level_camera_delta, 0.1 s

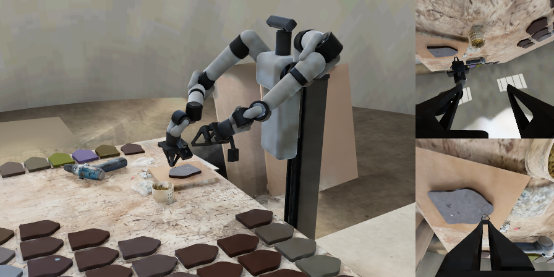R -140 754 1780, -9 99 14, -81 1 -58, 10. L -21 585 1563, -78 55 28, -48 -26 -84, 90. Camera 824, 0 34 94, 100 0 0

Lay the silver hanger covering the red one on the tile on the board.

R504509500500501500499 L500500500500500500501
